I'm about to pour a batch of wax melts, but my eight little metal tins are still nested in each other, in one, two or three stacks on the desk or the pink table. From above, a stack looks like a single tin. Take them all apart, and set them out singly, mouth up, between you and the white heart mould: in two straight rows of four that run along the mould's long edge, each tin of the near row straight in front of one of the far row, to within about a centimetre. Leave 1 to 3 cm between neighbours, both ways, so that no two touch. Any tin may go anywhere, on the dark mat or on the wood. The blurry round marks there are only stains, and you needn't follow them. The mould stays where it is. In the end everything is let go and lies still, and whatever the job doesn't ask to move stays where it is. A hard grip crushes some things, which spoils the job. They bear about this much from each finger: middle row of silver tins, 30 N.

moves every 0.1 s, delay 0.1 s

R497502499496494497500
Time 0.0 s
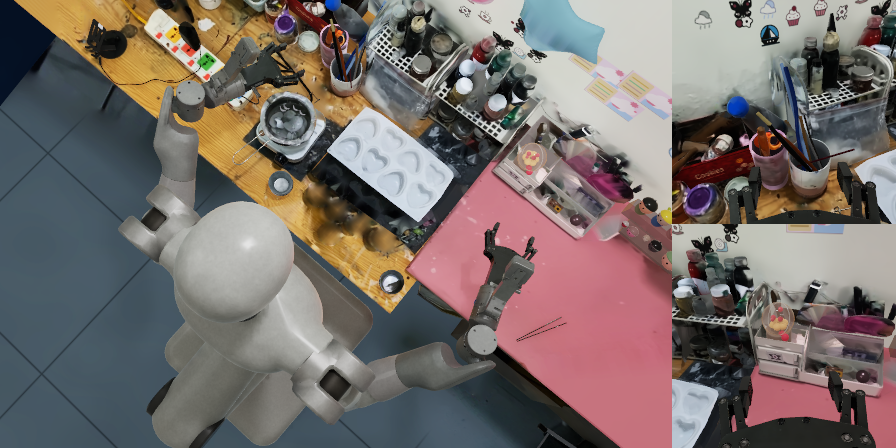C579 R596812305541526588591498458071e509841221 L475816408580529552554501416070e402842313

R493505498492488494500
R491508496488485492500
R489510495487484491500
R485512494486482490500
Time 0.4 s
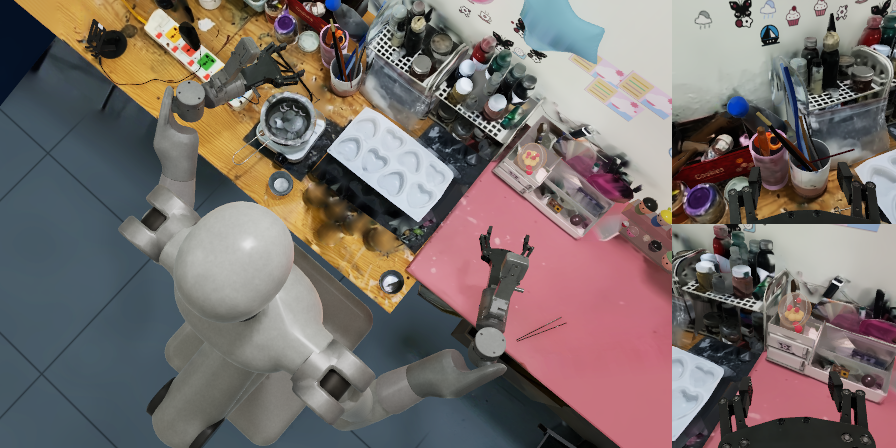C579 R592814305528533590596486475071e517837211 L475816408580529552554501416070e402842313

R483515493485480489500
R481517492484479489500e531465456
R479518492484478489500e532459456
R477522490482478488500
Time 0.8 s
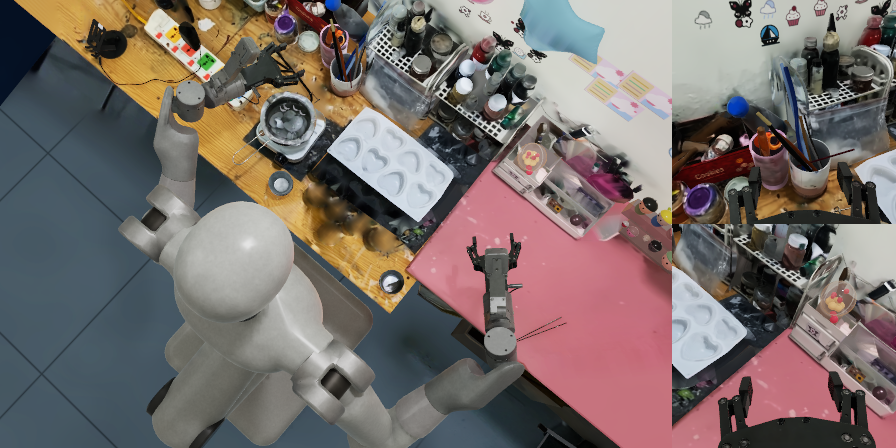C579 R586818303510545589596471504071e527829199 L475816408580529552554501416070e402842313

R475521490482477488500
R475519490482476487500e531454478
R476518491482476487500e534446480
R476521489481476487500
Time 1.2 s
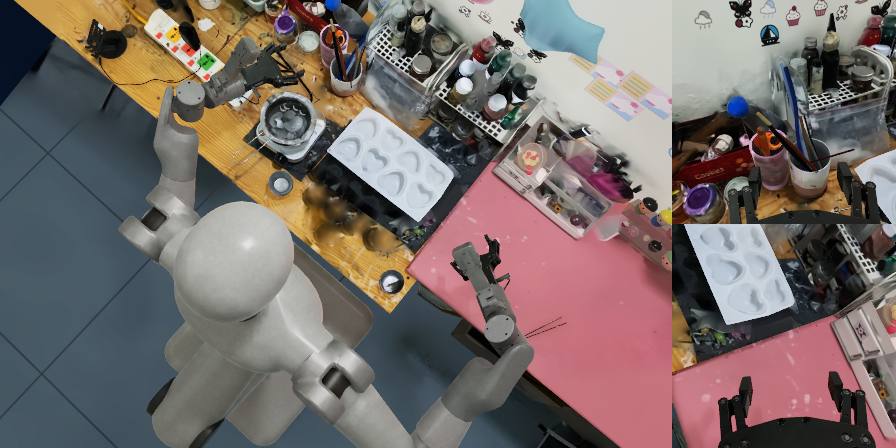C579 R574826299491568573579460547071e540810188 L475816408580529552554501416070e402842313

R475520489481476487500
R477517491483476487500e532438502
R478515492483476487500e531438508
R482515489482477486500
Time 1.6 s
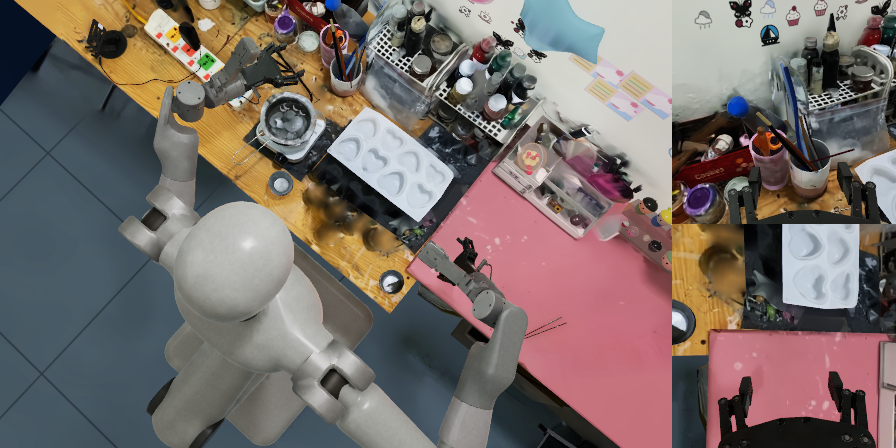C579 R564834295483585549550465579071e552791187 L475816408580529552554501416070e402842313

R482511492484476486500
R481506500487477489500
R486507495486478487500
R488507493484477486500e523451534
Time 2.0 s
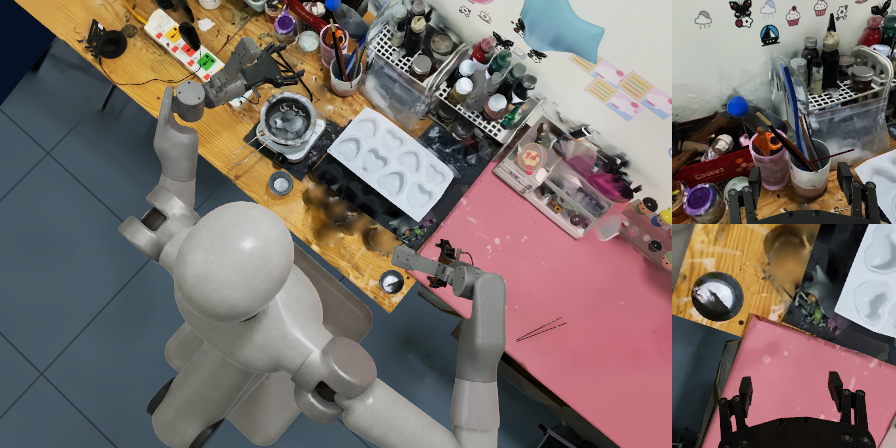C579 R556840293485595527521477595071e561782195 L475816408580529552554501416070e402842313

R489508491482475485500e522442541
R491508490482474484500e520441546
R494507488481474483500e516439549
R501503489486482486500e510451536
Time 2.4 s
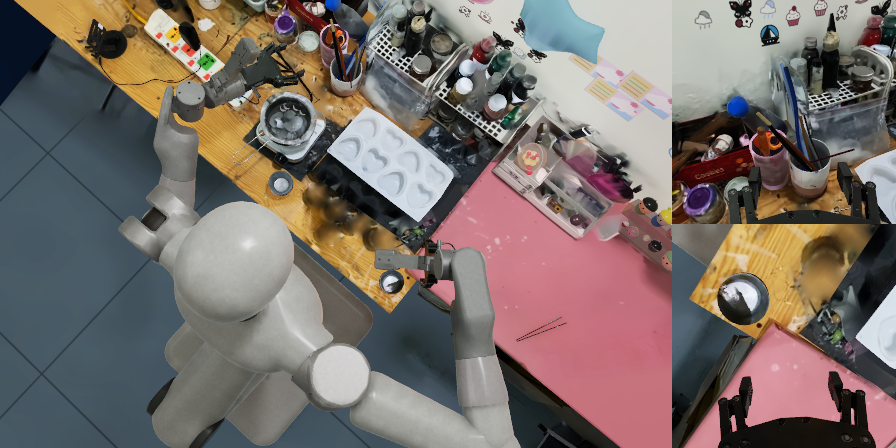C579 R550843292490599510498489599071e566772205 L475816408580529552554501416070e402842313

R507499492492490490500e504467520
R506496498498497496500
R501498501
hold
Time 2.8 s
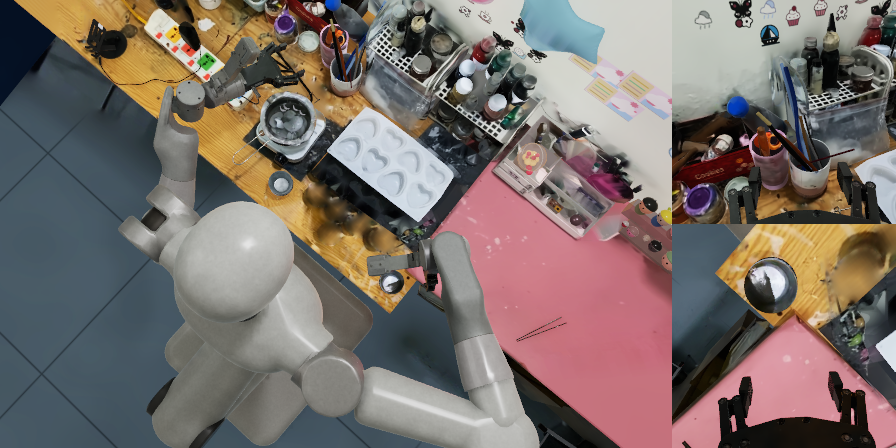C579 R551843290500600500485500599071e569761213 L475816408580529552554501416070e402842313

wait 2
R490508496
R479516492
R467526487
R462530485e502499509
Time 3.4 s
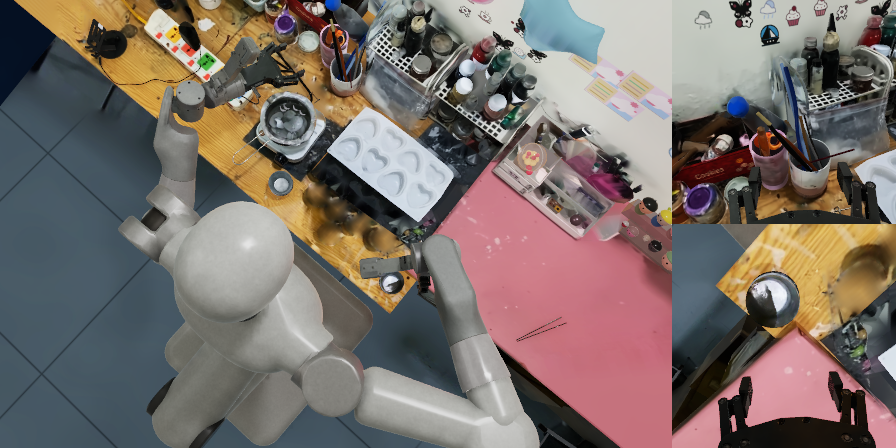C579 R548846289500600501485499599071e569761213 L475816408580529552554501416070e402842313

R466526486e502496512
R476518489
R488509495
R494504497
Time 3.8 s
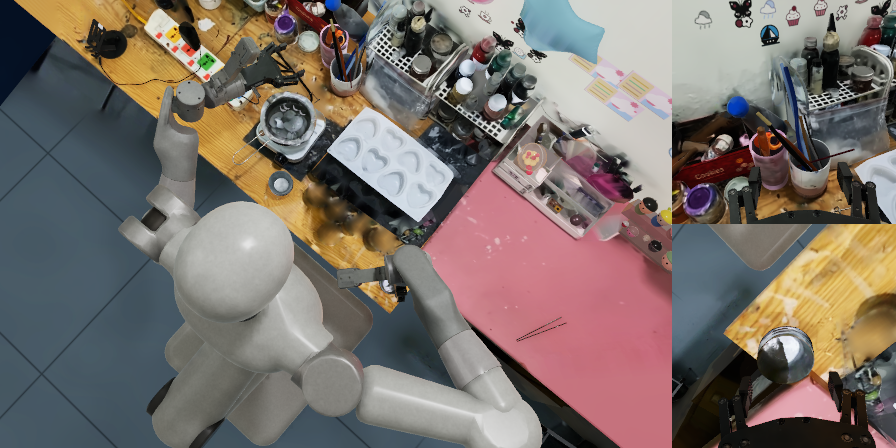C579 R536856284500600501485500599071e569761216 L475816408580529552554501416070e402842313

hold
hold
R499509499
R499518499
R499518498
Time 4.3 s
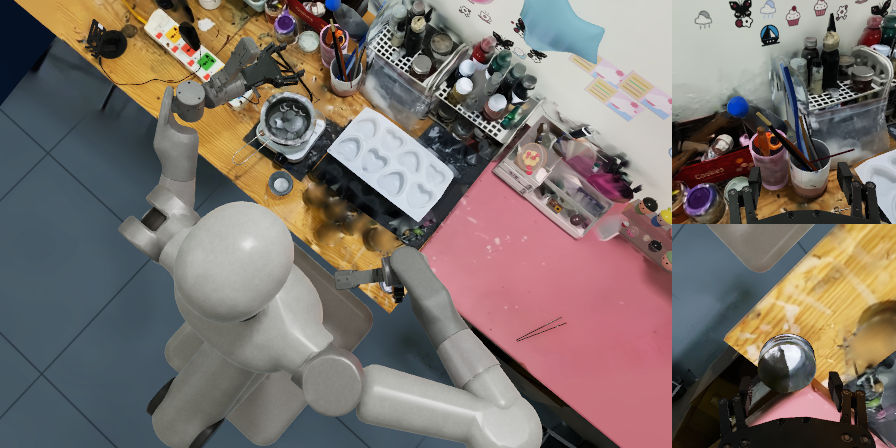C579 R534859284500600501485499599071e570762217 L475816408580529552554501416070e402842313

R499515498
R500508499500500500494e501496507
R500504499500500500494e500494506
R502499501500500499488
